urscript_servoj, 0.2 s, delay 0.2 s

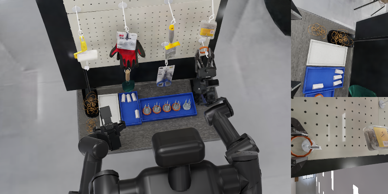R joints -27 -17 28 -54 -18 -48 -17, 638 -251 374, 86 -1 50, -1 -100 0, 43. L joints 4 21 -5 -124 68 64 60, 424 221 173, 64 8 -77, 13 -99 0, 107. Camera -262 144 1761, 45 -6 -89, -14 -99 0
servoj([-0.4754, -0.2939, 0.4814, -0.9476, -0.3174, -0.8310, -0.2939]) # right
rq_move(152) # right
servoj([0.0638, 0.3751, -0.0853, -2.1704, 1.1950, 1.1158, 1.0461]) # left
rq_move(0) # left

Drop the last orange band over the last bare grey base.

servoj([-0.3239, -0.4360, 0.4783, -1.3445, -0.3324, -0.6061, -0.3884]) # right
rq_move(255) # right
